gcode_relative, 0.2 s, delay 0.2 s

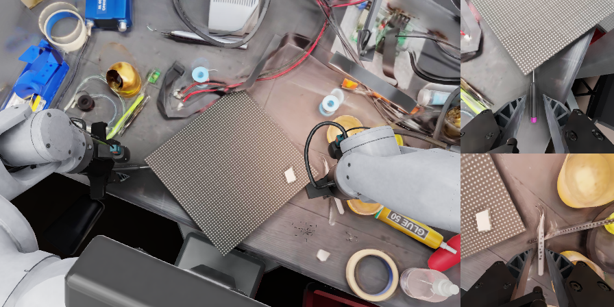R 296 -160 14, 0 0 -100, 62 -79 0, 21. L 173 246 14, 13 -28 -95, -90 -44 1, 29. Camera 106 -15 874, 20 8 -98, 38 -93 0

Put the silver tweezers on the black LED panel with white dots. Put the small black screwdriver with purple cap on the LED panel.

T1 G91 G1 X0.4 Y0.2 Z0.9 A0.0 B0.0 C0.0 S20.1
T2 G91 G1 X0.8 Y-0.4 Z0.7 A0.0 B0.0 C0.0 S27.8
